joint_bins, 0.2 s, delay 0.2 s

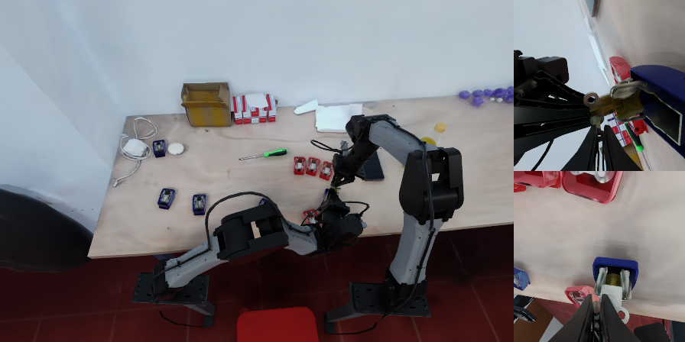R joints 10 119 91 -72 -23 17, 335 -181 78, -23 36 -91, -20 -93 -32, 8. L joints -73 139 83 33 -63 87, 300 -169 74, 97 -14 -18, -12 33 -94, 7. Camera -111 48 849, 53 3 -85, 5 -100 -1

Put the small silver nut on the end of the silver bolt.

128 128 128 128 128 128 0 128 128 128 128 128 128 0
